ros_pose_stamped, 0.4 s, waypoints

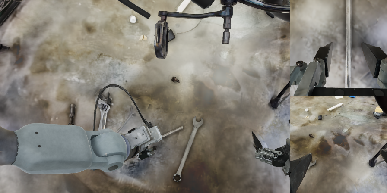R 299 -314 241, 78 25 -57, 30 -95 0, 101. L 285 -10 17, 19 -38 -91, -90 -44 0, 43. Camera 136 9 1332, 21 0 -98, 1 -100 0
right_pose: {position: {x: 0.2987, y: -0.3145, z: 0.2412}, orientation: {x: -0.876, y: -0.137, z: -0.457, w: 0.070}}
right_gripper: {position: 0.1014}
left_pose: {position: {x: 0.2846, y: -0.0104, z: 0.0165}, orientation: {x: 0.829, y: -0.515, z: 0.183, w: 0.114}}
left_gripper: {position: 0.0432}

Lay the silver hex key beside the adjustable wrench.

left_pose: {position: {x: 0.2835, y: -0.0100, z: 0.0112}, orientation: {x: 0.829, y: -0.515, z: 0.183, w: 0.115}}
left_gripper: {position: 0.0436}
